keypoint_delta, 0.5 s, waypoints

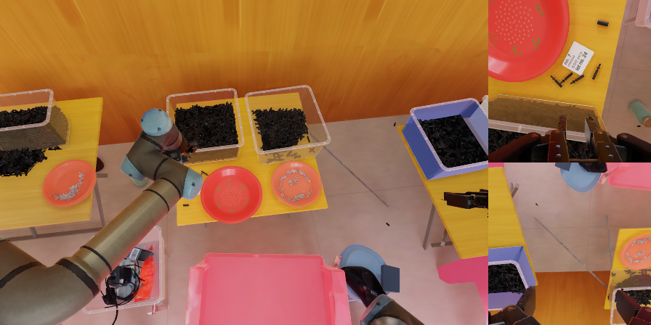R 545 707 285, -2 87 49, -100 1 -6, 88. L -216 963 544, 6 97 22, -97 11 -21, 24. Camera 1129, 0 88 47, 100 0 0

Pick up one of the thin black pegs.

L482599475456502470518510438
